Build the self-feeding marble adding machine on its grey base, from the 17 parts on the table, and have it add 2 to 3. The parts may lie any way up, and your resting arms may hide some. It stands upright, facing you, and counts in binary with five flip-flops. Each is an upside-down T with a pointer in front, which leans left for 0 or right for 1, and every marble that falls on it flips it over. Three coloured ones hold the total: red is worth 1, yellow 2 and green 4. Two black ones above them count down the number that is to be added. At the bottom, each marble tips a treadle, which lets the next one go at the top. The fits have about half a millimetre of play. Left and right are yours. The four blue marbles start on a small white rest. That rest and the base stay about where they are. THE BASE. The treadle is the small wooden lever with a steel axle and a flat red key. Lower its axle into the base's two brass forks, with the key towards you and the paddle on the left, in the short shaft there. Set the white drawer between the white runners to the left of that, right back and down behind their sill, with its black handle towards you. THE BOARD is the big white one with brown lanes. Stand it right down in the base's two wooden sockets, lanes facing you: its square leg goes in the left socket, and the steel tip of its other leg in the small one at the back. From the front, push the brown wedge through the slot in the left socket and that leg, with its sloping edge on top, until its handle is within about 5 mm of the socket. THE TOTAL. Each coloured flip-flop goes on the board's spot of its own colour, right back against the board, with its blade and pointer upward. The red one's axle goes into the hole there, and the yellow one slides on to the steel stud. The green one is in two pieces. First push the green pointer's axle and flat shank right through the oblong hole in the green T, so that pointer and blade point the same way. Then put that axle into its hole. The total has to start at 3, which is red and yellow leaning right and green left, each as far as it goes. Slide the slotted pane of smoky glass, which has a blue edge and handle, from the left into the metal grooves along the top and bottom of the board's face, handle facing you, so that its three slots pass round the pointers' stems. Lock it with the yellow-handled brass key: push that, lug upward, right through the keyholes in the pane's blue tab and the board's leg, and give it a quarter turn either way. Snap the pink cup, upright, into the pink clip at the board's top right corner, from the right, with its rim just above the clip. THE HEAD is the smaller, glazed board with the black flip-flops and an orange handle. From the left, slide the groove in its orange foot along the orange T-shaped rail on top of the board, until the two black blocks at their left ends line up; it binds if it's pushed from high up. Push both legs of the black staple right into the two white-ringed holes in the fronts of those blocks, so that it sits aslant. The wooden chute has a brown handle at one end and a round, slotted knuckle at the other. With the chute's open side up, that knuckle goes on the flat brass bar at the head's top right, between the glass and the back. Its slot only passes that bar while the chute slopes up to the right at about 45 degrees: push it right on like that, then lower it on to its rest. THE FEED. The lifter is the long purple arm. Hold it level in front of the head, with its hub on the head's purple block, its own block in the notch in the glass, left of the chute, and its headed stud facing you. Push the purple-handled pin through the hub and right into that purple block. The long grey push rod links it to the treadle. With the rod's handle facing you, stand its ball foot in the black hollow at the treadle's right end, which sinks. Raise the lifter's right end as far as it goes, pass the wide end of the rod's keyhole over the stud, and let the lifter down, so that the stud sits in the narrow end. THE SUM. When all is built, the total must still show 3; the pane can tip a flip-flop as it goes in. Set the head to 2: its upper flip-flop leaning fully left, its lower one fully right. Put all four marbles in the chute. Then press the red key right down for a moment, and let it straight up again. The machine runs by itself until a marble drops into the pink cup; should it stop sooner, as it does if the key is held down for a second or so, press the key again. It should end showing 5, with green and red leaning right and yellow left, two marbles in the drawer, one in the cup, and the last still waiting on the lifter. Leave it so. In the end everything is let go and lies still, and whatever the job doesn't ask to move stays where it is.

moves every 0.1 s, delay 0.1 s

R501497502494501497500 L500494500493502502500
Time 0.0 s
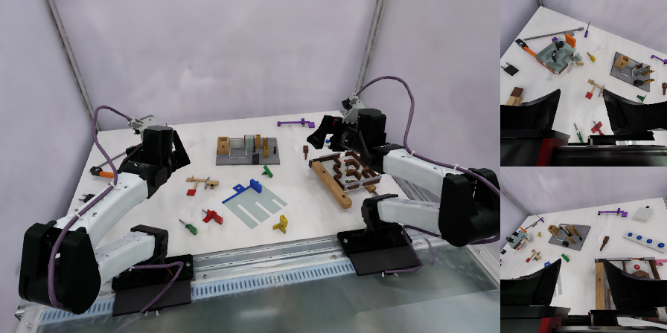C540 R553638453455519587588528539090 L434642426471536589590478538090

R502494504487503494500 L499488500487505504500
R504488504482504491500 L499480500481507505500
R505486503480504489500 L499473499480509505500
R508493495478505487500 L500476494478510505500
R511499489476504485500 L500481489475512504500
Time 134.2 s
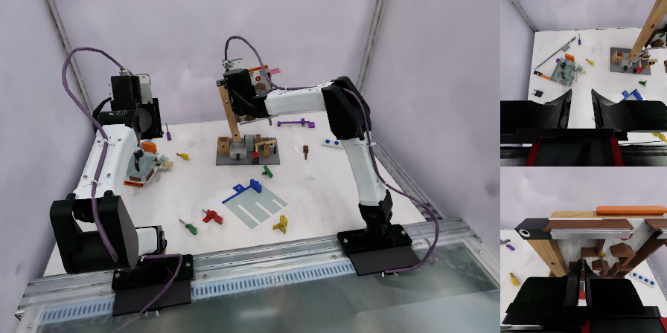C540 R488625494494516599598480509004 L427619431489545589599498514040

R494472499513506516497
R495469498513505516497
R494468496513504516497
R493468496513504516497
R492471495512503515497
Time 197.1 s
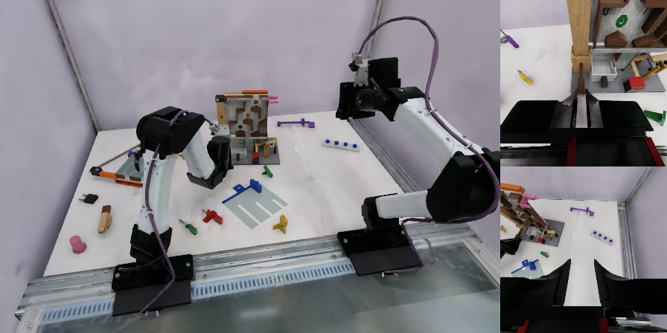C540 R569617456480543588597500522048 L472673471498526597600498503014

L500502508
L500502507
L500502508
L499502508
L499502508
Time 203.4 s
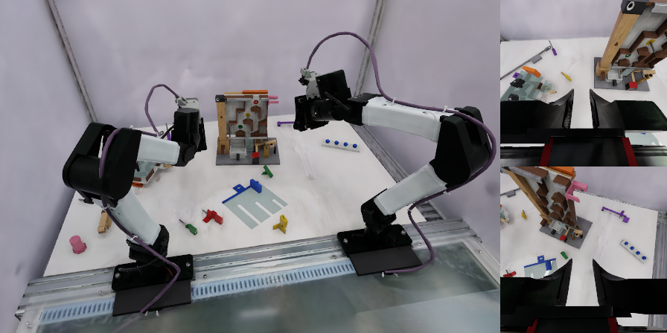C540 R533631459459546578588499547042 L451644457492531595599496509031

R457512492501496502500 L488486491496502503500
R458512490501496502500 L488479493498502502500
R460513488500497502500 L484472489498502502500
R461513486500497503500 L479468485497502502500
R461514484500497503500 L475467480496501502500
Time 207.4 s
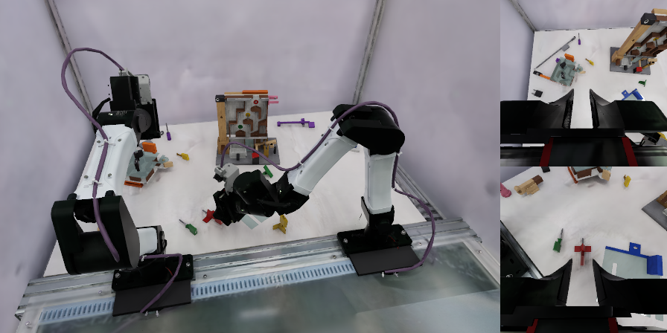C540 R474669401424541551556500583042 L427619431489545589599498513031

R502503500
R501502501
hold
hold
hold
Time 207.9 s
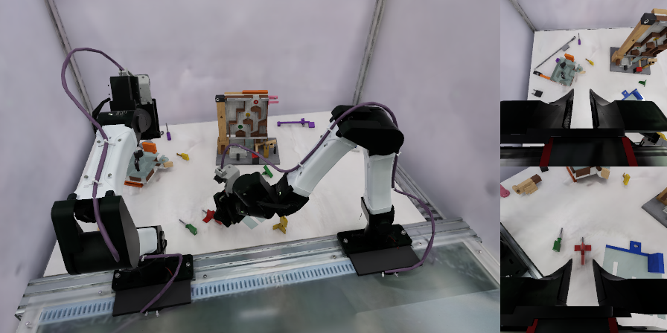C540 R474669401425541552557500582042 L427619431489545589599498513031

R498508503499499500500
R496514505497498501500
R495515506497498501500
R493513505497498502500
R491508504498498503500
R490505502498497504500
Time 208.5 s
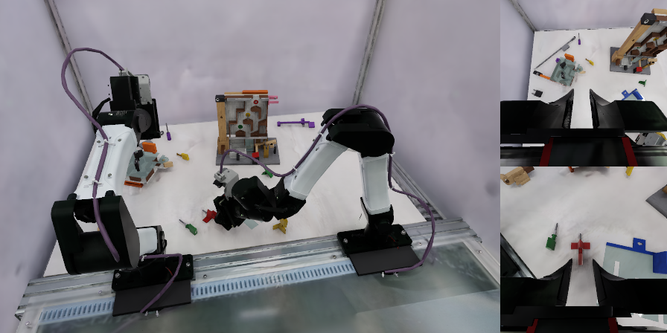C540 R474675402426543552558499582042 L427619431489545589599498513031

R490503501498497504500
R490501502499498504500
R490500502499498504500
R491500501499498504500
R491499502499498504500
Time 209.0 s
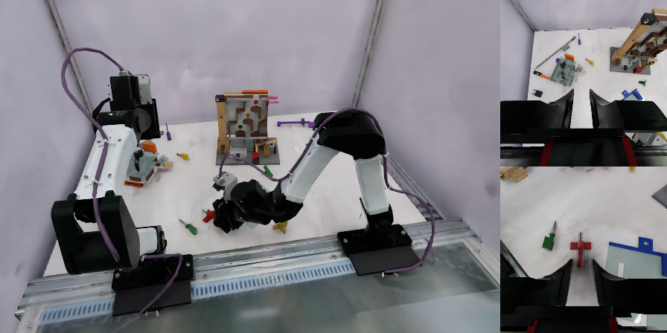C540 R473679403426543552557500582042 L427619431489545589599498513031

R490498502499498504500
R491496502499498503500
R491495501499498503500
R492495501499497503500
R492495501499498503500
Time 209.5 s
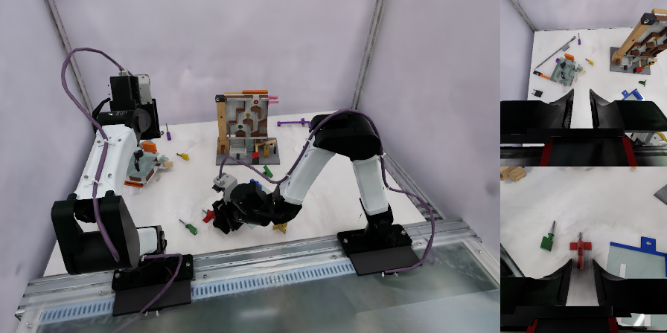C540 R472680403426543552558501582042 L427619431489545589599498513031

R492495501499498503500
R493495500499498502500
R493495500499498502500
R494495500
R495496500
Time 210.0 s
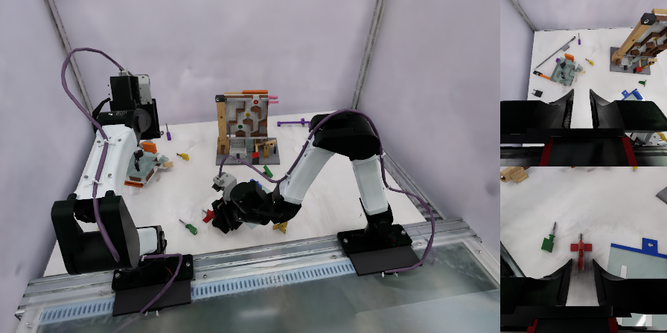C540 R471680403425542550557503582042 L427619431489545589599498513031

R497497500
R498498500
hold
R500499500501500500460
R501500500501500500460
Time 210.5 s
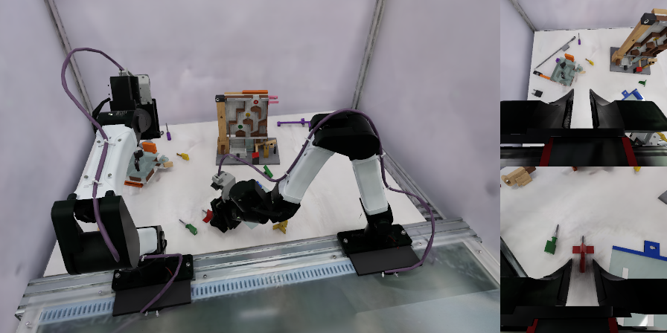C540 R470679403424542550556504583034 L427619431489545589599498513031

R501500501501500500473
R501501500501500499490
R501501500501500499490
R501501500500500500490
hold
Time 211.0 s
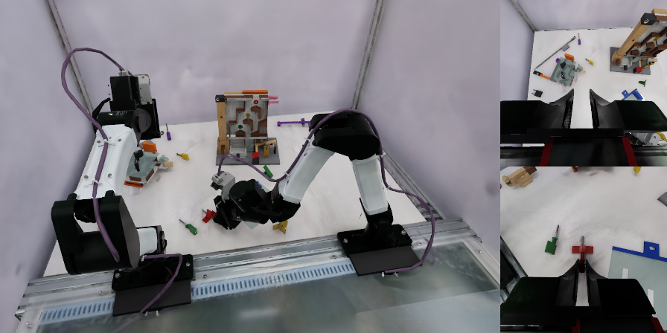C540 R470679403424541550556503583011 L427619431489545589599498513031

hold
R501488502
R500475503500501501490
R503463509499505502490
R506450515499508503490
R513443531497514506490
R522444544496519506490
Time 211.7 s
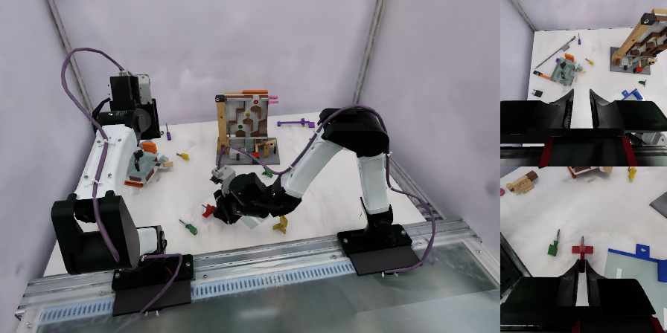C540 R470669406424540552558505581011 L427619431489545589599498513031

R531452554494523505490
R535458557494525504490
R536461554493525504490
R536461552493525504490
R537460552493525505490
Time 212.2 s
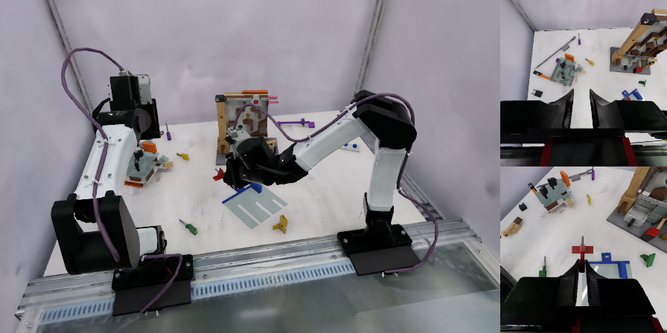C540 R479654426437538568576513564011 L427619431489545589599498513031

R537458552493525505490
R539458551493525505490
R539458550493525505490
R537468545493523503490
R535477541492522501490
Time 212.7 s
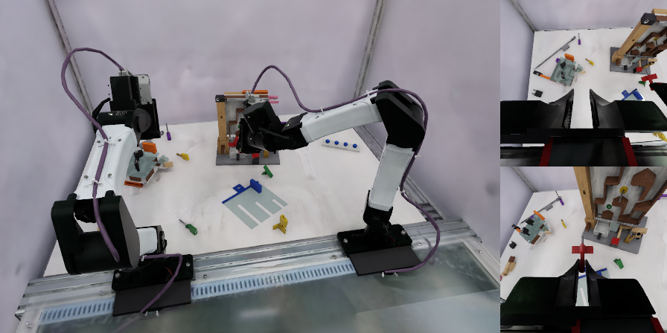C540 R490638451459540582591523535011 L427619431489545589599498513031

R530486532492518500490
R530486532492519500490
R531485535492520500490
R529484531493517500490
R526482525494514501490
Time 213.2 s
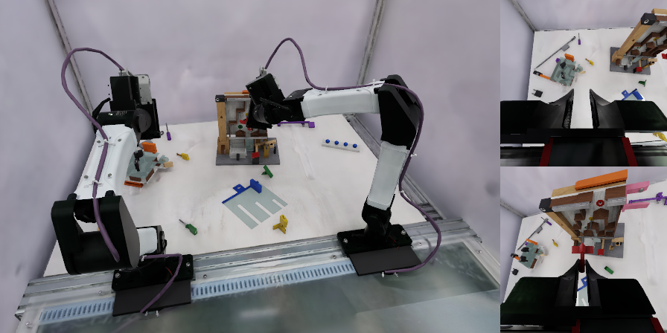C540 R497629465473543586595529515011 L427619431489545589599498513031

R519491511495509500490
R512499502496506499490
R508506497496503498490
R507507497496503497490
R507504497497503498490
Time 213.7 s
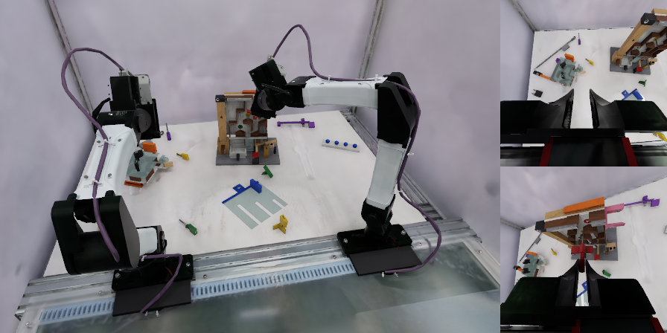C540 R501625471479545587595531507011 L427619431489545589599498513031

R505503497498503499490
R505501498
R504499500
R503498500
R502497500
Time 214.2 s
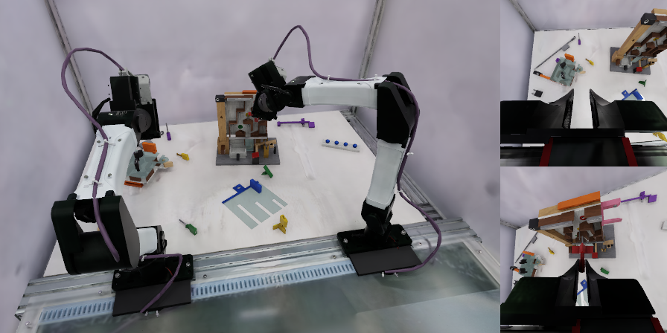C540 R503627470482548586596529503011 L427619431489545589599498513031

R501496501
R500496501
R499497500
R499497500
hold
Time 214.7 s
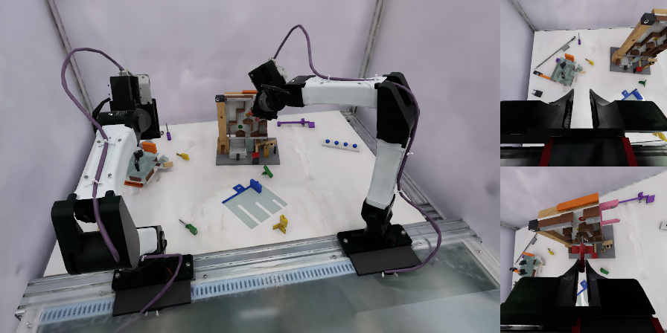C540 R503626470483547586596529503011 L427619431489545589599498513031

hold
R500499503
R500499506
R499499506
R498499508
R498501510
R498504510
R497506507
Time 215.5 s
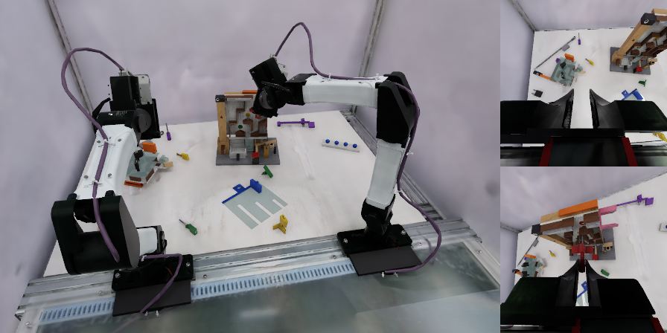C540 R504624472484546587595531501011 L427619431489545589599498513031

R495507504499497498490
R494506502499497498490
R494505502499497499490
R495505501499497499490
R496505500499497499490
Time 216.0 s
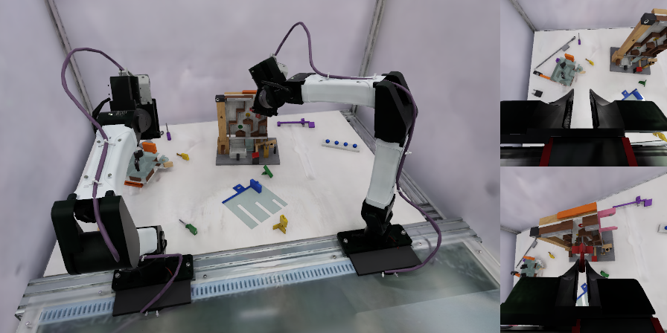C540 R503625473484547587596529502011 L427619431489545589599498513031

R497503500
R498502501
R498501501
hold
hold
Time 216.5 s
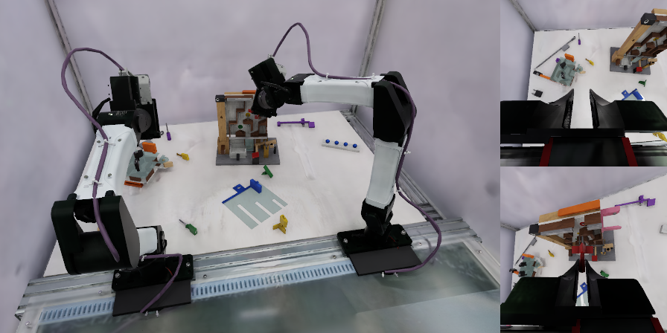C540 R502626473482547586596529504011 L427619431489545589599498513031

hold
R501500502
R501500505
R501500507
R500500508
R499498506
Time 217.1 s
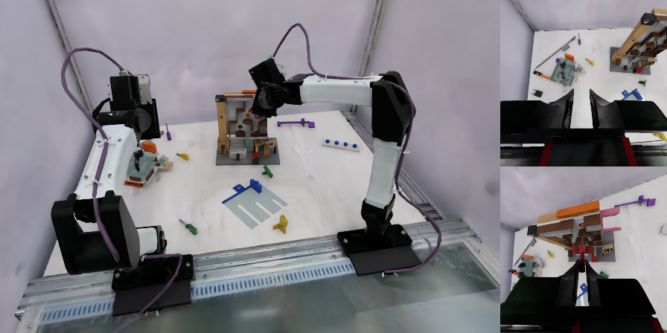C540 R503627475483548586596528503011 L427619431489545589599498513031

R498496503
R498495501
R499495501
R499495501
R499495501
R499495501
R500496501
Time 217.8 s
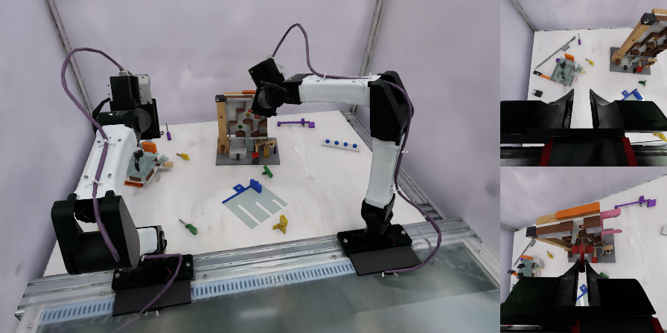C540 R502626476483547586596529503011 L427619431489545589599498513031

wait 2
R500501501
R500500503
R500500504
R500500506
R500502504
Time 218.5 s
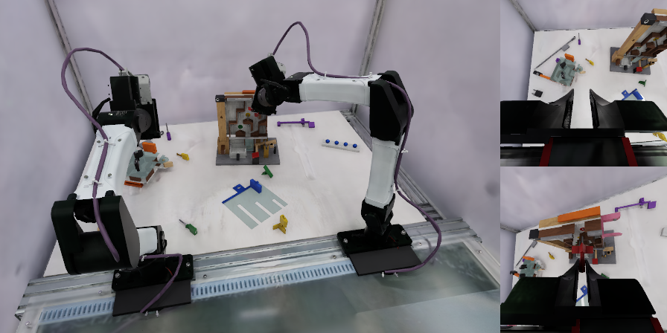C540 R502625477482547587595530503011 L427619431489545589599498513031

R499503502
R499502500
R499502500
R499502500
hold
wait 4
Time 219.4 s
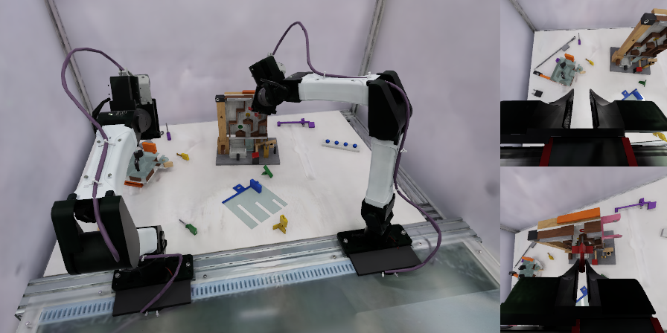C540 R502626478482547586596529503011 L427619431489545589599498513031

hold
R500500502
R500500504
R501500506
R502499507
R501498505
R500497503
R499497501
R500498501
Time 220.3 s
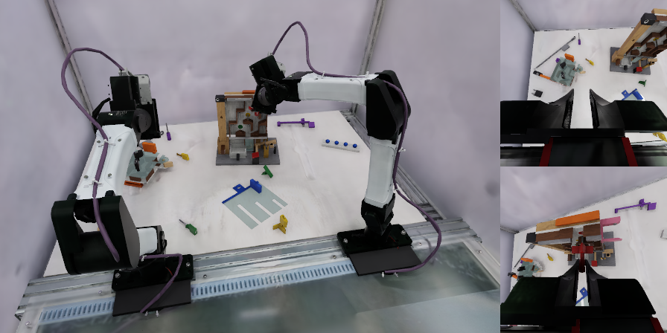C540 R503626479483547586596529503011 L427619431489545589599498513031

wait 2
R500499503
R500498504
R500499506
R500500506
R500500507
R500501507
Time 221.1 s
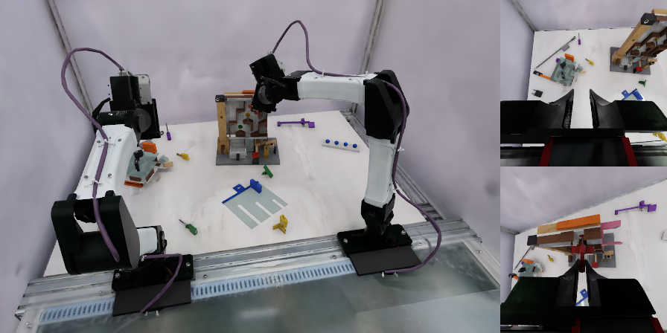C540 R503626481483547586596529503011 L427619431489545589599498513031

R500500505
R500499502
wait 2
R501501501500501503490
R502502501500502506490
R502503504500501506490
